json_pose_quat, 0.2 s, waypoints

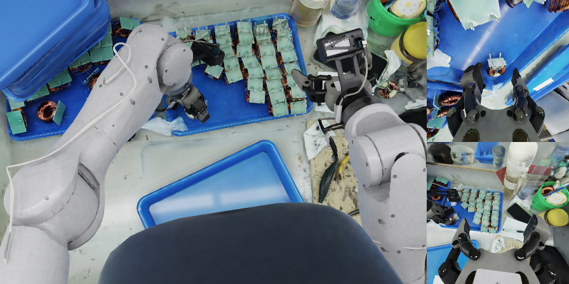R 461 -234 221, 82 13 -56, 17 -99 1, 121. L 448 18 28, -18 -19 -97, -68 -68 26, 59. Camera 187 4 1034, 18 -2 -98, -11 -99 0
{"right": {"position": [0.461, -0.234, 0.221], "rotation": [0.035, -0.880, -0.076, -0.468], "gripper": 0.121}, "left": {"position": [0.448, 0.018, 0.028], "rotation": [0.122, 0.917, -0.378, -0.047], "gripper": 0.059}}

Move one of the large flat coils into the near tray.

{"left": {"position": [0.448, 0.019, 0.057], "rotation": [0.119, 0.918, -0.375, -0.049], "gripper": 0.060}}
